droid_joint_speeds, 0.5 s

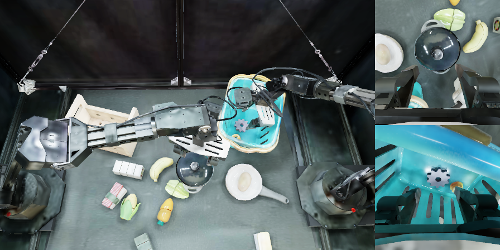R joints -59 3 36 30 44 -83, 255 -226 59, -3 37 -93, -100 -9 0, 61. L joints 10 37 -38 0 92 -61, 80 -42 153, -1 1 -100, 34 94 0, 62. Camera -160 -5 850, 44 -2 -90, -1 -100 1

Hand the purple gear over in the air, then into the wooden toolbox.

[0.01, 0.07, 0.02, 0.05, -0.08, -0.06, 0.01, 0.00, 0.01, -0.12, 0.00, 0.11, 0.00, 0.00]
